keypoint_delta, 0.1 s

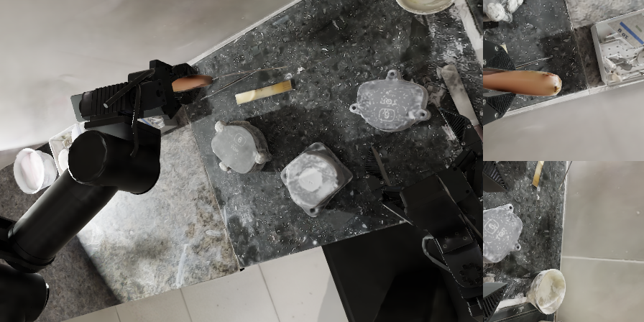R -85 686 3, -42 54 72, 87 2 49, 103. L -493 739 88, -6 97 23, -10 -23 97, 25. Camera 851, -46 89 -8, 89 46 0

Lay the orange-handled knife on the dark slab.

L504507511498504488501498513
